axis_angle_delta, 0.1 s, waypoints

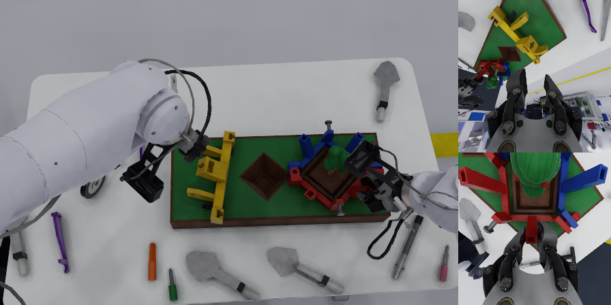R 421 -229 110, 36 35 -86, 69 -73 0, 19. L 496 121 242, 17 -18 -97, 71 70 0, 32. Camera 139 72 1019, 39 -2 -92, -6 -100 0

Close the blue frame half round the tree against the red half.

right position: 0.5 -0.1 0.0; rotation: -0.12 -0.34 -0.93 0.7; gripper: 0.0
left position: 0.0 0.0 0.1; rotation: -0.79 0.32 0.52 0.2; gripper: 3.3
